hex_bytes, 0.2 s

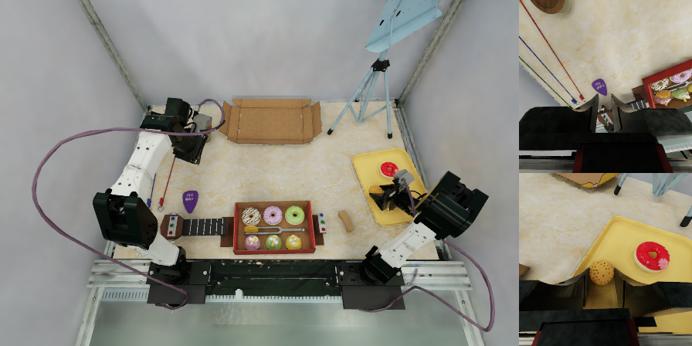R 396 939 450, -55 28 79, 82 1 57, 47. L -250 771 494, 16 93 33, 91 0 -43, 24. Camera 960, -4 87 50, 100 4 0

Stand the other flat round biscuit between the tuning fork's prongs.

8E57EB7BA7DF7AF80799B800800800800800800BBF
